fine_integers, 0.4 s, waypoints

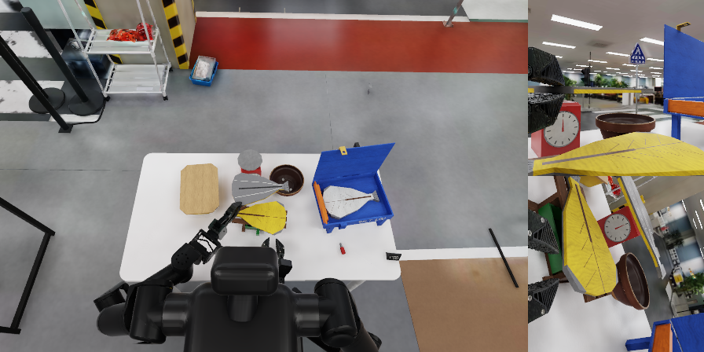R 339 -97 70, 95 1 -32, -9 -95 -29, 31. L 467 45 156, 81 -58 -1, -1 0 -100, 9. Camera -88 -32 1374, 49 -2 -87, 0 -100 2
33883,-9704,6962,-23882,3595,-17017,3066,46675,4538,15647,-8557,16559,-16536,912

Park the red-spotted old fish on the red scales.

33439,-10591,6834,-21405,5619,-15933,3220,56281,5097,18248,-9080,15911,-16048,0
